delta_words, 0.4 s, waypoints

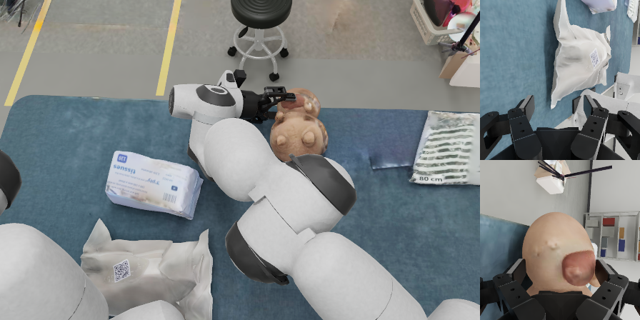R 125 936 627, 88 42 23, 42 -91 5, 85. L -469 907 142, 79 61 1, 61 -79 -5, 62. Camera 1009, 0 90 44, 100 0 0

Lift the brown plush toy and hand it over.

R right 1 down 8 away 5 tipaway 2 ccw 1 tipright 6 open 1 L right 0 tipaway 0 close 1
